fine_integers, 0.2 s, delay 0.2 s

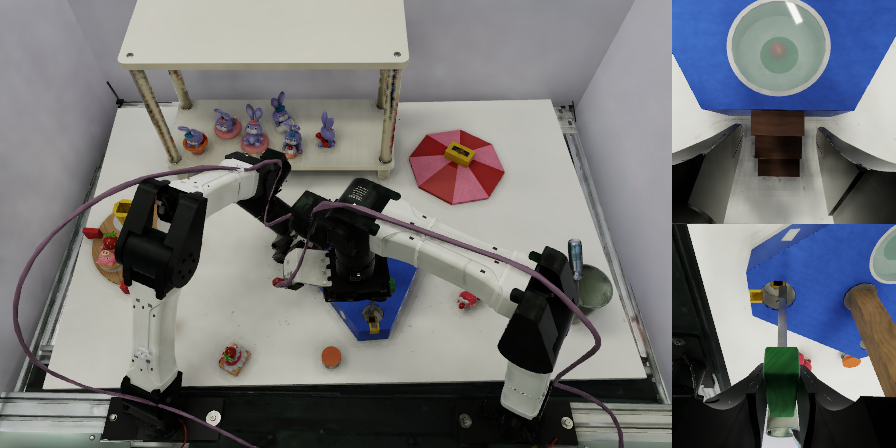R 176 -60 167, 3 -1 -100, 99 10 2, 20. L 309 48 39, -34 -76 -55, -91 41 0, 61. Camera -178 -6 942, 53 1 -85, 1 -100 -1
17615,-5976,16703,20864,23138,145,1983,30910,4771,3892,12091,-18771,6477,6112

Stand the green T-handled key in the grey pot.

16630,-12092,21074,22589,20832,2233,768,30892,7706,7997,12483,-18867,5797,6274
